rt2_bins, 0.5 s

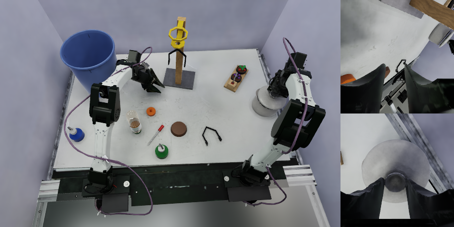R 365 -492 132, 41 -30 -86, -60 -80 -1, 38. L 458 55 75, 10 -72 -69, 29 -64 71, 32. Camera -158 35 957, 47 -2 -88, -5 -100 0

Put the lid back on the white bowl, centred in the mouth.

0 128 128 128 128 127 128 255 128 128 128 128 128 128 167
